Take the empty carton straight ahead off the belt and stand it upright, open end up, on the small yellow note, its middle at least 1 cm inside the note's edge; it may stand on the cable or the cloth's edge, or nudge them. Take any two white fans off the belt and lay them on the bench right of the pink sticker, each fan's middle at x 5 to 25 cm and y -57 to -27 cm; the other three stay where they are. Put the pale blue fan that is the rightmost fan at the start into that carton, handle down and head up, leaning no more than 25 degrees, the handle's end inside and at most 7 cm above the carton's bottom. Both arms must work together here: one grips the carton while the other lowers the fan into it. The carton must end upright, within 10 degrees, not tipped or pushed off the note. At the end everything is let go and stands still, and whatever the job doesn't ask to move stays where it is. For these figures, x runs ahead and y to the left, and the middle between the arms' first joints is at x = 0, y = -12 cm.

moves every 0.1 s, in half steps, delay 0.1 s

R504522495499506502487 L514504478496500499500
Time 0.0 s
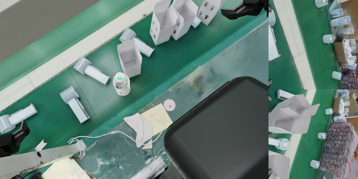C579 R572667363430556544553499585107e622660260 L380701258480557579597500525107e463659168

R507546490499512504488 L527510457491500498500
R510564487499514504477 L535516439488500496500
R509568484500516503484 L538518436488500496500
R509568484500516503477e496496445 L537518433488500496494
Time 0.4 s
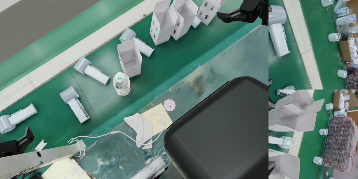C579 R574676362433554551560499580087e619661253 L385702251481562576597500524107e466658162

R508568483499514504484e507490450 L539518434488500496494
R510572483499514502480 L540518433488500496493
R505572486499514502487 L540518433488500496500
R502570491500512503486e500494473 L540518433487500498500
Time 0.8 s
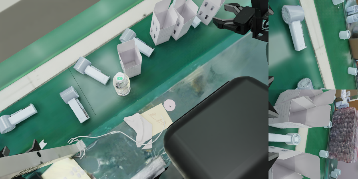C579 R576689360438552559568499573062e617661244 L392705238482568571597500524100e473656153

R501570496500512503492e510490483 L539518434487500498500
R501572496499512502493 L540518435486500495495
R494568498500510503500 L539516434486500495495
R493562502502510504500e505498504 L540516435488500496494
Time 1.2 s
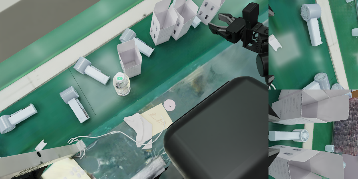C579 R576702360443550565574499567050e616660240 L400708226484574565597500524096e480652146

R492556507502508504500e516496512 L545516436490498497500
R493554502500504500500 L550516443491498498500
R491548506499506502500 L554514448492496497500
R486534512e515500524 L559514454494494498500
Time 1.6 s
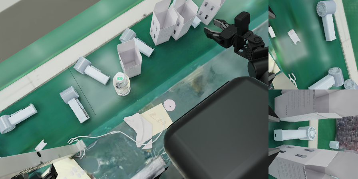C579 R576713361446548569578499562049e616661242 L409711215484578560597500525092e489648140

R488530513e526494529 L563512459496494499500
R490528510501500498500 L571510471498492499495
R490526507 L573508479501490498495
R487518510e518496526 L575506493506490499500e561458478
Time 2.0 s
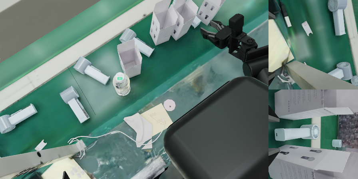C579 R574719363447548570580500561049e618661246 L421713208481579558595501530090e502644136

R490516510e526492529 L574506500507490500500e555452476
R492516507 L578504506506490502500
R491516506 L578504516509488502500
R491510508 L575502523512488501500e550460493
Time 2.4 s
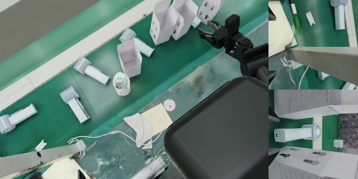C579 R572723365447548570580500560049e620660250 L435713209475576560593501538087e514637134

R493508510e515494521 L573500526513488502500e536454485
R494508508e519492521 L574502528510490503500
R494508505 L572502534510488503500
R495508504 L562500544512488504500e522480501
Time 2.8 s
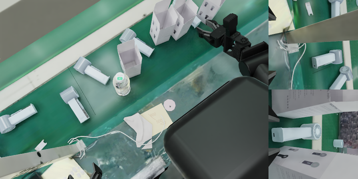C579 R571724367447547570580500560049e622660253 L448713215466569564589501546087e524630134

R495504506 L555500550512488504500e504488495
R496502505 L546504559510492503495
Re513494510 L534504565510492503495
Re516492509 L511502573509494504493e474538511
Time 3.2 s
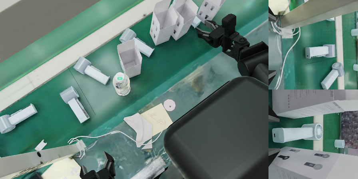C579 R571725367447547571580500560049e621660254 L457713225458563565585501553085e527630135

L496502576508494503500e454548505
R500502497 L483502577506500502494
R500502497 L474500575506500502500
L463500570505500504494e442556522
